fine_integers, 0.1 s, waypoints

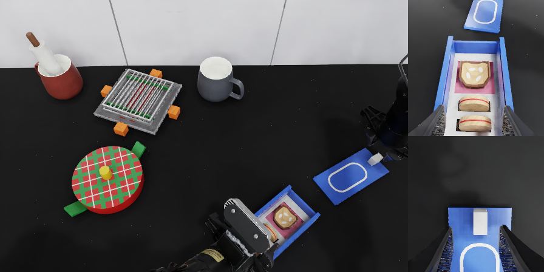R 368 -413 59, 13 -20 -97, -86 -51 -1, 37. L 178 -136 72, 52 -64 -57, -77 -63 0, 48. Camera 16 -37 628, 56 0 -83, 1 -100 0
36794,-41333,5869,26135,-15013,3301,3685,17817,-13582,7223,22414,-10607,11713,4762

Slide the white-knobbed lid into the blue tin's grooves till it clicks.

36712,-41826,2064,26376,-15194,2321,3628,17842,-13561,7215,22370,-10682,11774,9976
